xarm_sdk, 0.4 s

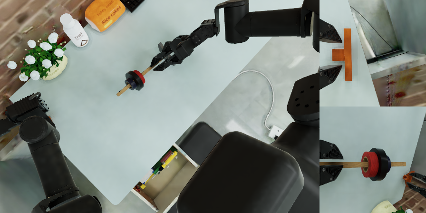R 432 -193 81, 30 72 -62, 94 -11 33, 12. L 596 246 41, 14 15 -98, 96 -28 9, 44. Camera 199 22 998, 11 -12 -99, -73 -69 0
right.set_servo_cartesian([431.7, -193.4, 81.0, 152.2, -45.5, 103.8])
right.set_gripper_position(95)
left.set_servo_cartesian([596.2, 245.6, 41.1, 174.7, -10.6, 74.9])
left.set_gripper_position(349)

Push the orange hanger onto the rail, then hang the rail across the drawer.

right.set_gripper_position(0)
left.set_servo_cartesian([597.4, 244.0, 29.4, 174.7, -10.2, 74.9])
left.set_gripper_position(344)
